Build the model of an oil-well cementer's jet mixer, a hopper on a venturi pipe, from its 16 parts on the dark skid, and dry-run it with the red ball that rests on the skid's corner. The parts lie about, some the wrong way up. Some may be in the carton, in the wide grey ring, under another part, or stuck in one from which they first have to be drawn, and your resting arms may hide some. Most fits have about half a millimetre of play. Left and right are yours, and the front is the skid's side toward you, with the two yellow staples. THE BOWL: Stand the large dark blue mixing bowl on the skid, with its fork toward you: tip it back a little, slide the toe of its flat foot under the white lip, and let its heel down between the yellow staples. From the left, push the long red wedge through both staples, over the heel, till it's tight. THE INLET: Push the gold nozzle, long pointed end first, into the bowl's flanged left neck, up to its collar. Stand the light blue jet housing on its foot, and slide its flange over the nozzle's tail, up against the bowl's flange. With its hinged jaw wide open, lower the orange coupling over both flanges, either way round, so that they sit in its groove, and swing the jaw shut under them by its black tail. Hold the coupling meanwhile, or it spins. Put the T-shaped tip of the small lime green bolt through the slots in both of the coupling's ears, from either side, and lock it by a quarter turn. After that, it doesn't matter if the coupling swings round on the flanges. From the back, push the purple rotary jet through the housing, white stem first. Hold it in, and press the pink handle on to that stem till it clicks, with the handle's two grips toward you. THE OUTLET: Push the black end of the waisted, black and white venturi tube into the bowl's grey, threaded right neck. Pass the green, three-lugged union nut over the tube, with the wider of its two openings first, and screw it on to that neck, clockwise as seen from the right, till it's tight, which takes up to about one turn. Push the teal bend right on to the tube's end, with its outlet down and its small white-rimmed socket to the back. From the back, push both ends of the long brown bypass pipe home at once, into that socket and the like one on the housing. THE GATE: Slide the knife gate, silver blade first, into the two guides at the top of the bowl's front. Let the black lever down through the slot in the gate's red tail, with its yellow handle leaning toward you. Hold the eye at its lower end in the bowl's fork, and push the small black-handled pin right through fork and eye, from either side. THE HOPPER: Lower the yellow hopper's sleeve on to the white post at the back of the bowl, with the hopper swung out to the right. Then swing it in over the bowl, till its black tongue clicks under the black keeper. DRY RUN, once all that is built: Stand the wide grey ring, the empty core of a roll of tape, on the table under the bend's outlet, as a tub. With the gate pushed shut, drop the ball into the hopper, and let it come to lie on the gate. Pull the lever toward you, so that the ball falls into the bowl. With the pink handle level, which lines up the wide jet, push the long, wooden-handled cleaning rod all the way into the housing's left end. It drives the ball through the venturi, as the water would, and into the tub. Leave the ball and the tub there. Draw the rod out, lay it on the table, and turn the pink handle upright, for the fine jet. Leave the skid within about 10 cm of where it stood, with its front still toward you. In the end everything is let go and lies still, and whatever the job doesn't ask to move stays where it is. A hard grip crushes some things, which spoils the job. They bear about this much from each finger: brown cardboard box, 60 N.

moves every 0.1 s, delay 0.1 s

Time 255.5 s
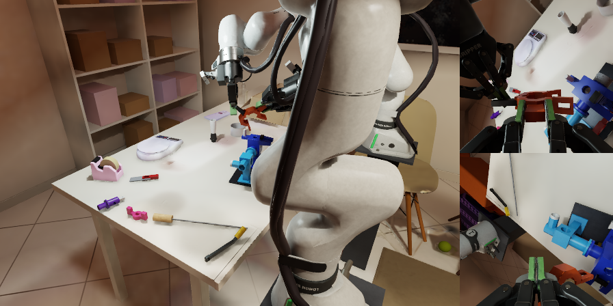C529 R501589491504582443508557582000e610517569 L524585497426551544567565537024e543490370

R521484492500499497500
R524485493499499497500
R521489495499499496500
R516493498499500496500
R511496499499500497500
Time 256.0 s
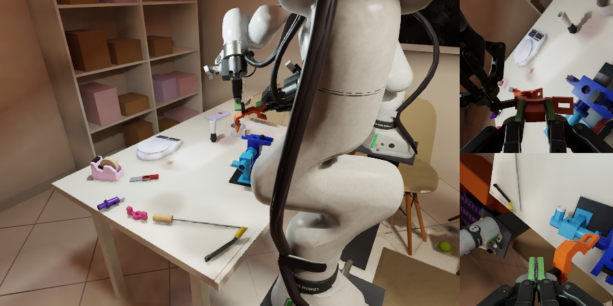C529 R505584489504582444507556582000e614513568 L524585497426551544567564537024e543490370

R509498499499500497500
R508498499499500497500
R508497499499500497500
R507497499499500497500
R506498499
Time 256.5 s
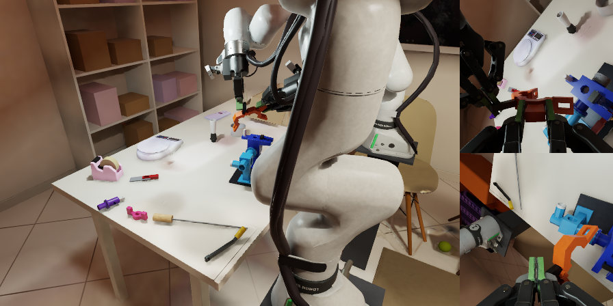C529 R506584489504582443508556582000e614513569 L524585497427552544567564537024e543490370

R504498499
R502499500
hold
hold
hold
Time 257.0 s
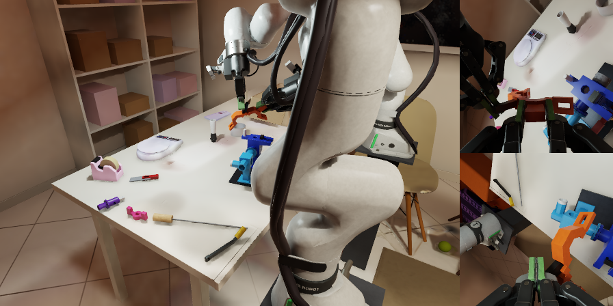C529 R507583489506582443509557582000e615512569 L524585497427552544567564537024e543490370

hold
R494496501
R488491502
R482479508
R477469514
R477476512
R482501514507502499500 L504509501495506500490
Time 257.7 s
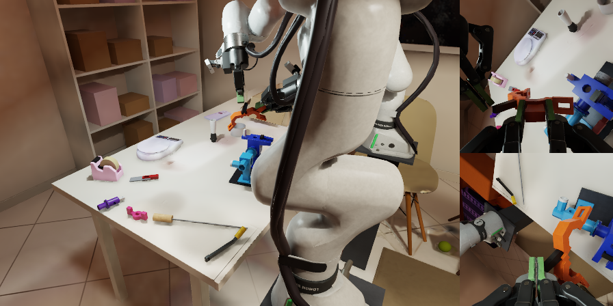C529 R506576491507582443509557582000e615512569 L523585497426552544567564537024e543490370

R489527516514504496500 L507520501490511500490
R494545517519505494500 L509530501487516500490
R496551516521506494500 L508535501486518500490
R496551517522507494500 L508537502486520501490
R497550519523508494500 L508537504486521501490
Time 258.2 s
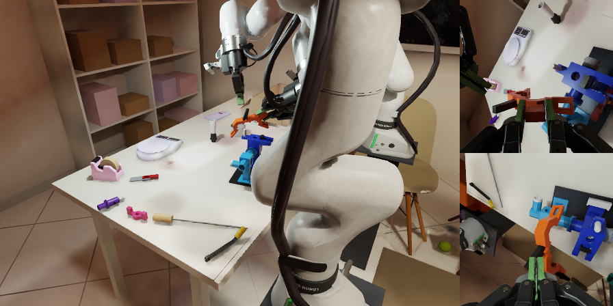C529 R507584499511590457517541590000e613513566 L526593496433558546571568518024e542490371

R497550520524508495500 L509539505486521502490
R497550520524507496500 L509539505486522502490
R497548518523507497500 L508539506488521503490
R496543516520506497500 L506537506490518502490
R496538513518505498500 L504533506492515502490
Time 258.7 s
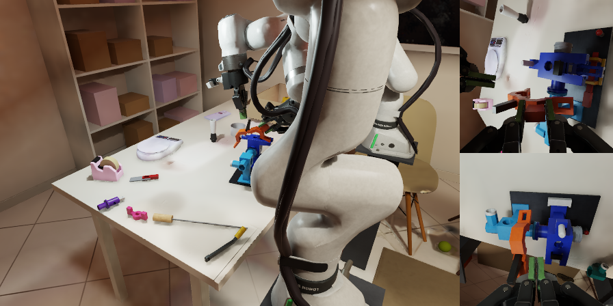C529 R510599506516597480528515595000e611516561 L528604495444565551572569491024e542490373

R493526508512503500500 L503523506495510501490
R490517503508501501500 L501521507497507501490
R489510500504500502500 L499519508498505501490
R489507499503499502500 L498520509499504500490
R489507498503499502500 L499517509499503500490
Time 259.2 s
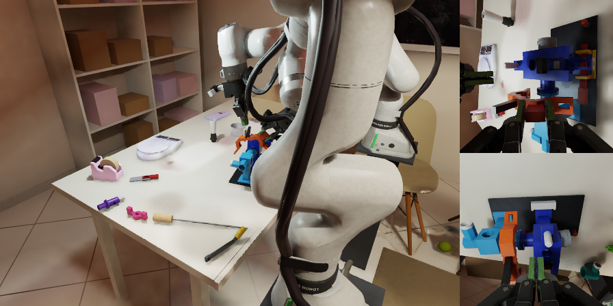C529 R512607510518598492533502594000e609517558 L528612495448568552568570478024e541491377

R489507498503499502500 L499516510
R490506497 L500514511
R492505496 L500514513
R494504498 L500515513
R496502499 L499516514502501498490
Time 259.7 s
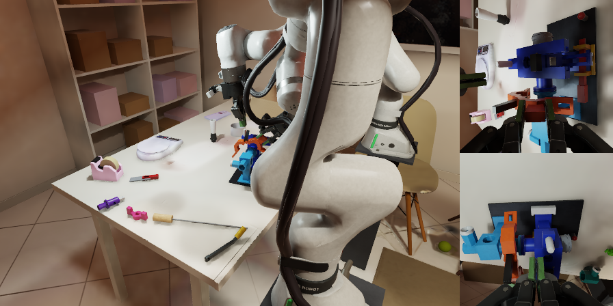C529 R510608509517598495532500595000e608519557 L526615494448568552567570474024e541492380

L500514513502500498490
L501512513502500498490
R501498501 L503509512502500498490
R502499501 L503507512503501498490
R503499501 L503507511503501498490
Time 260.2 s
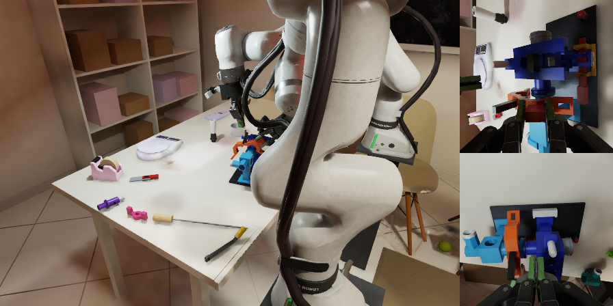C529 R508608509516598494532500595000e607520556 L525618495448569551567570474024e541493382

R502499500 L503507511
R502499500 L503507509
R502499500 L502505507
R502499500 L501503504
R502499500 L500500502
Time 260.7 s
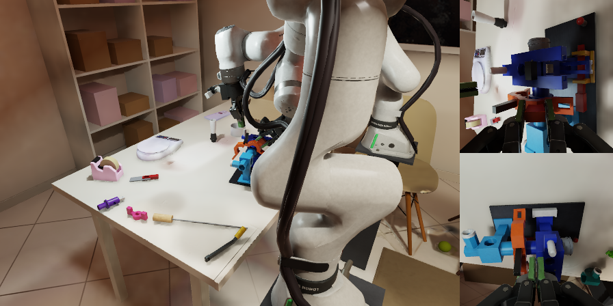C529 R509608509517598495532500595000e607520556 L526619498450568553568569475024e541493385

R502499500
L500498499
R502499500 L500498498
R502499500 L500498498
R502499500 L500498498
L500498498
L500498498
L500498498
L500498498
L500498498
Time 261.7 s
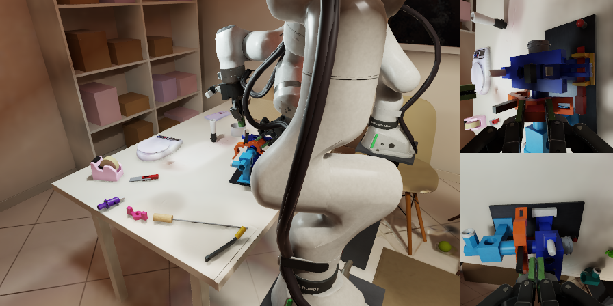C529 R509608509517598495532500595000e607520556 L526620498450568553568569476024e541494386

L500498498
L500499498
L500500497
L500501497
L500501497
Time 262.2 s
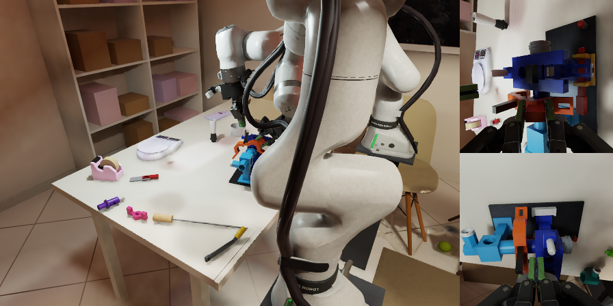C529 R509608509517598495532499595000e608520556 L526619498450568554568569476024e541493385

hold
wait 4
L499502501
L499503501
L498505502499501500490
L498507502
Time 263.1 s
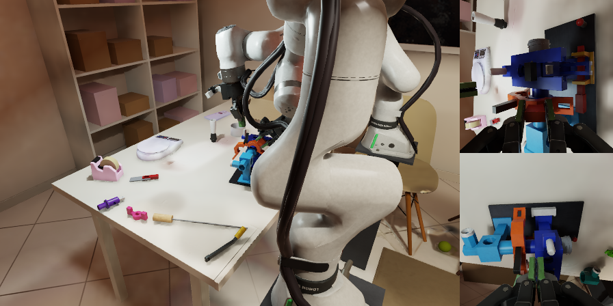C529 R509608510517598495532499595000e608520556 L526619498450568554568569475024e541493385

L497508502
L497510501
L497511501
L498512502
L499511503
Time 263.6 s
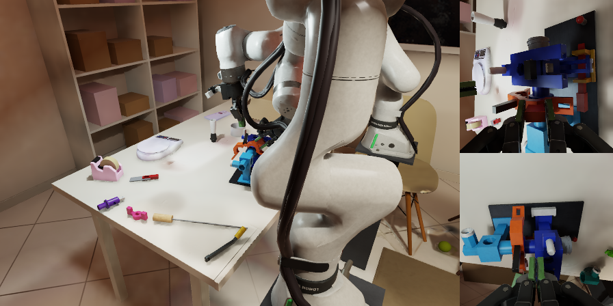C529 R509608510517598495532499595000e608520556 L525620497450568554567570474024e541493385

L499510503
L500508503
L500507504
L500507504
L500507504
L499506504
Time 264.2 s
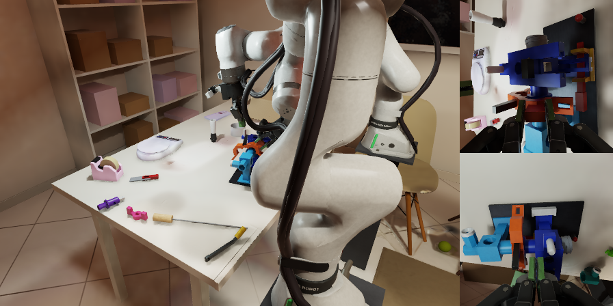C529 R509608509517598495532500595000e608520556 L525621497450568554567569474024e541494386

L500505504
L500505504
L500502502
L501499501
L502497502
L503496503
L504496504
L504496506
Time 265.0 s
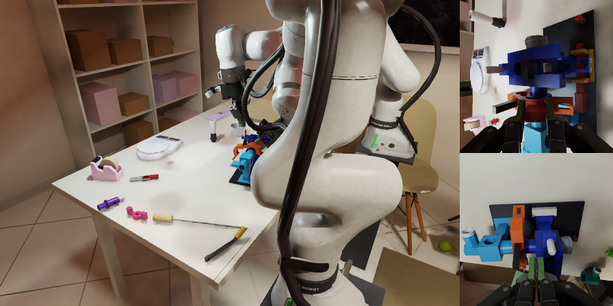C529 R509608509517598495532500595000e608520556 L526621497451568554568569475024e541494386

L503496505
L503497504
L502499503
L502501503
L501503502
L500503502
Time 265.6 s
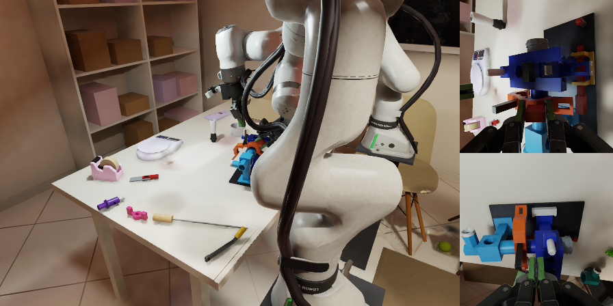C529 R509608509517598495532500595000e608520556 L526621498451568554568569475024e541494386

L500504502
L499503503
L499502503
L499501502
hold
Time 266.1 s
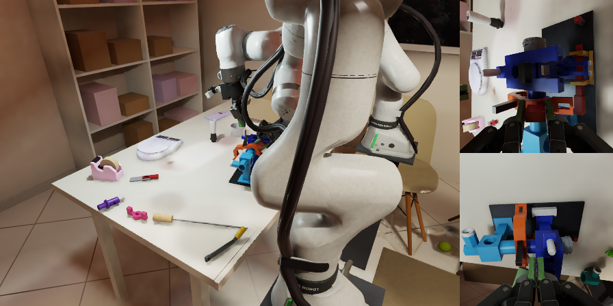C529 R509608509517598495532500595000e608520556 L526623498451569553568569474024e541494388

hold
L500499502
L500499502
L500499502
L500498502
L500498501
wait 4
L500502501
L498504500
L498505500
L497507500
L496509499
L497508499
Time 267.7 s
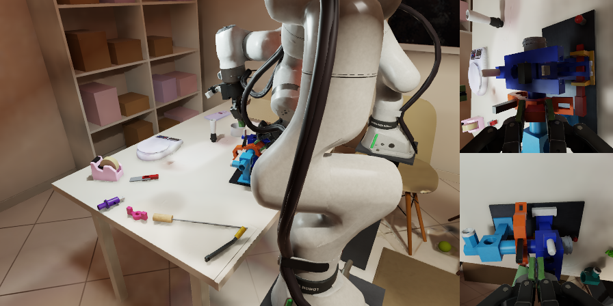C529 R509608509517598495532500595000e608520556 L525623498450569553568569475024e541495389

L497509498
L496510497499500500490
L496509497
L497508497
L497507497
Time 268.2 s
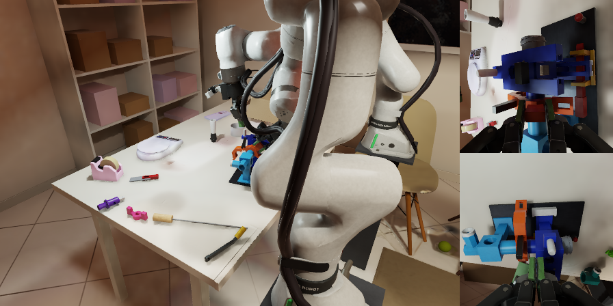C529 R509608509517598495532500595000e608519556 L524625499451568554568569474024e541495390

L497507497
L497507497
L497507496
L497507496
L497507496
L497507496
Re504496487 L497507496
Re509493473 L497507496
L497507496
R499496500 L497507496
R500493499 L497507496
R500495501 L497507496
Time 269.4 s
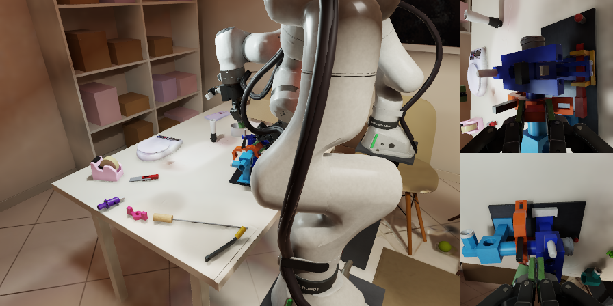C529 R509609509517598495532500595000e609519551 L524625499451568554568569474024e541495390

R500498503 L497507496
R500501503 L497507496
R501503501 L497507496
R502502499 L497507496
R502502498 L497507496
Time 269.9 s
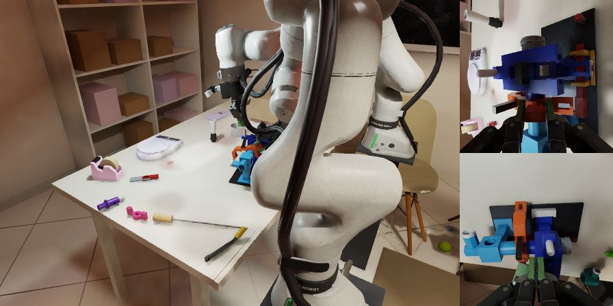C529 R509608510516599495532500595000e610518550 L524625499451568554568569474024e541495390

R502501498 L497507496
L497507496
L497507496
L497507496
L497507496
R506507489498500495500 L497507496
R512512481497500491500 L497507496
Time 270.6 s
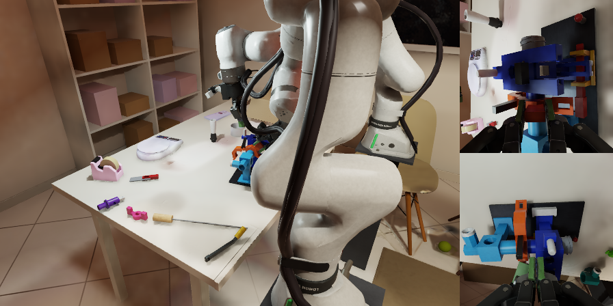C529 R509608509517598494532500595000e610518549 L524625499451568554568569474024e541495390

R515516475496500488500 L497507496
R509514479497500490500 L497507496
R505514481497500492500 L497507496
R503512484497501493500 L497507496
R503511485497501493500 L497507496
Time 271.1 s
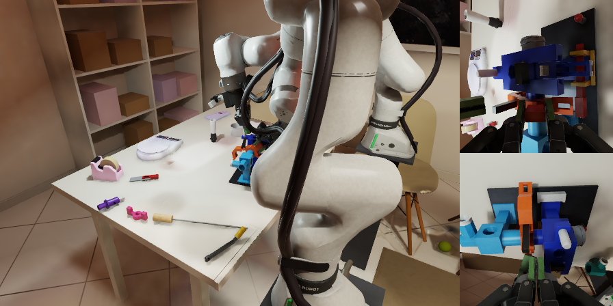C529 R515613503527596492531500595000e607521548 L524625499451568554568569474024e541495390

R502510486498501494500 L497507496
R501508488498501495500 L497507496
R500507490499501496500 L497507496
R500507492499501497500 L497507496
R500508494 L497507496
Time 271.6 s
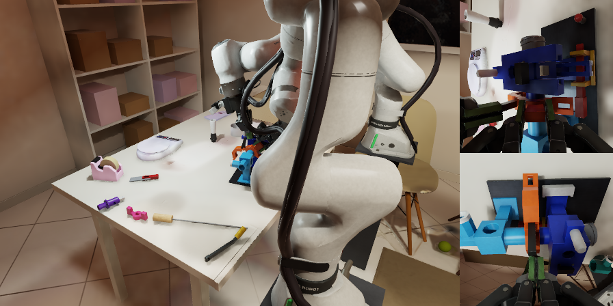C529 R517617500531595490531500595000e606524547 L524625499451568554568569474024e541495390

R500509494 L497507496
R499508495 L497507496
R499506495 L497507496
R498504495 L497507496
R498503494 L497507496
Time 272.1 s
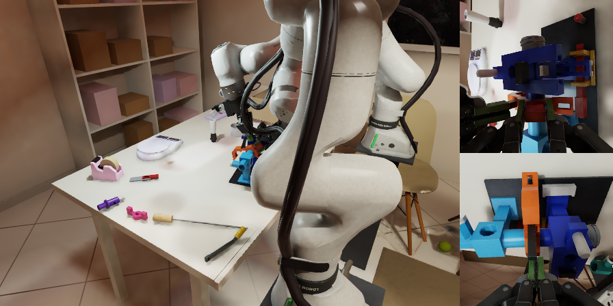C529 R518618500532594490531500595000e605525547 L524625499451568554568569474024e541495390

R498502495 L497507496
R498502495 L497507496
R497502496 L497507496
R496502497 L497507496
R496501499 L497507496
R497500500 L497507496
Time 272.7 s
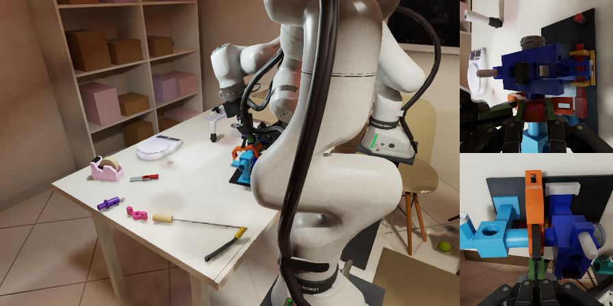C529 R518619499533594489531500595000e604526547 L524625499451568554568569474024e541495390

R498499502 L497507496
R500499502 L497507496
R501499502 L497507496
R502499501 L497507496
R502499501 L497507496
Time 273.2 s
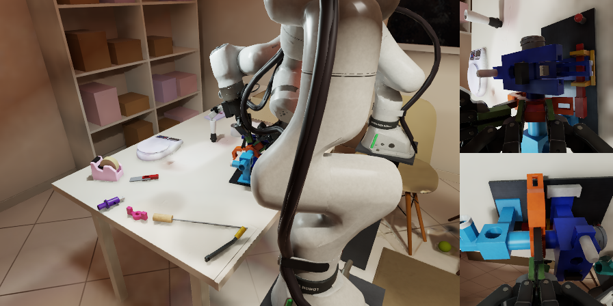C529 R517619499532594488532501595000e604527547 L524625499451568554568569474024e541495390

R502500501 L497507496
R501500502 L497507496
L497507496
L497507496
L497507496
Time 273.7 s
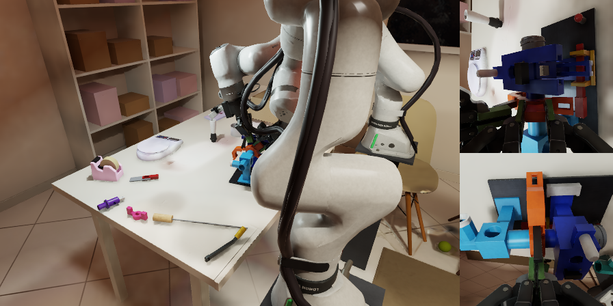C529 R517619499533594488532500595000e604527547 L524625499451568554568569474024e541495390

L497507496
L497507496
L497507496
R496499502 L497507496
R492498503 L497507496
R488498505 L497507496
R485499505 L497507496
R483503505 L497507496
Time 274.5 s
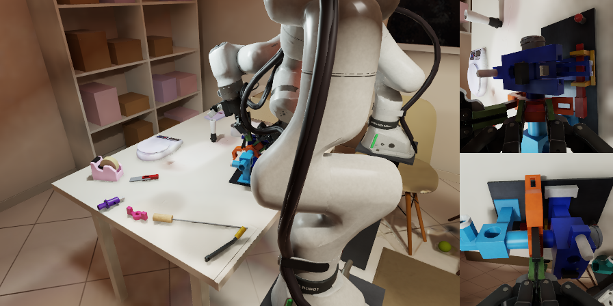C529 R516618500533594489532500595000e603528547 L524625499451568554568569474024e541495390

R482505506 L497507496
R481508506 L497507496
R481509506 L497507496
R481511506 L497507496
R482513505 L497507496
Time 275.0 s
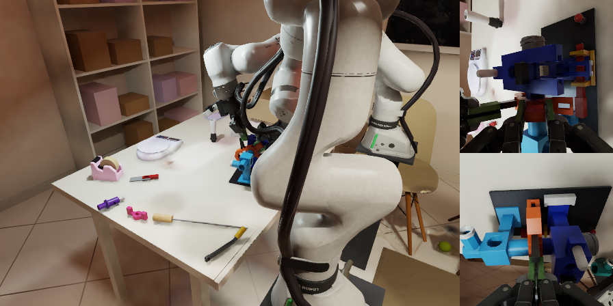C529 R512619501533594489533500595000e600532547 L524625499451568554568569474024e541495390

R483514504 L497507496
R485515504 L497507496
R487517503 L497507496
R489517503 L497507496
R491514502 L497507496
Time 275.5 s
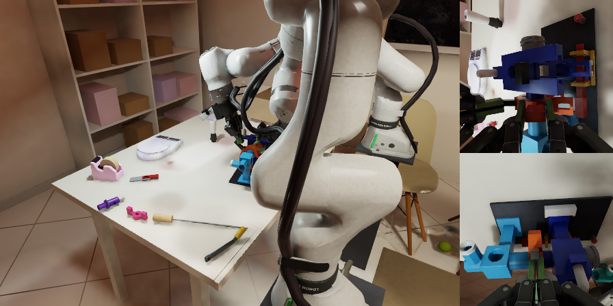C529 R508623503533594488534500594000e597539547 L524625499451568554568569474024e541495390

R493513501 L497507496
R494512501 L497507496
R495512501 L497507496
R496514500 L497507496
R496515500 L497507496
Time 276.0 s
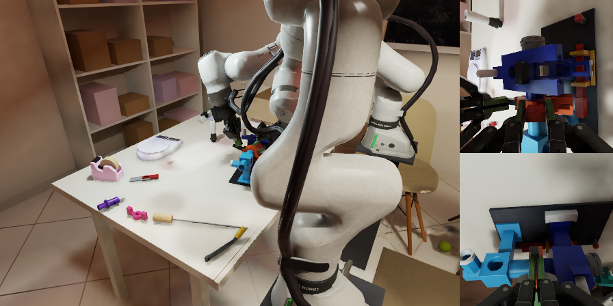C529 R506626503534593488534500594000e596542546 L524625499451568554568569474024e541495390

R496514500 L497507496
R496512500 L497507496
R495510500500498502500 L497507496
R495510500500498502500 L497507496
R495510499500498502500 L497507496
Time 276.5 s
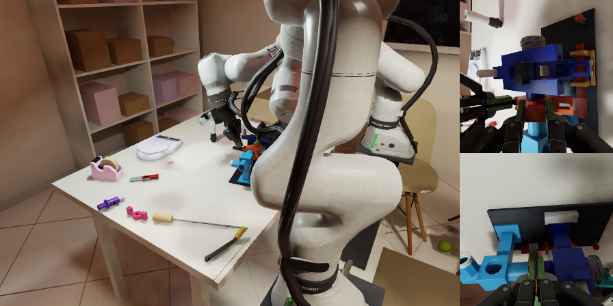C529 R507627503534593488534499594000e596543546 L524625499451568554568569474024e541495390

R495510499500498502500 L497507496
R495510500 L497507496
R495510500 L497507496
R495510500 L497507496
R495505500 L497507496
R494499500 L497507496
R488489502 L497507496
R482479504 L497507496
R479473504 L497507496
R480475504 L497507496
R478475504499499505500 L497507496
R483485501499499505500 L497507496
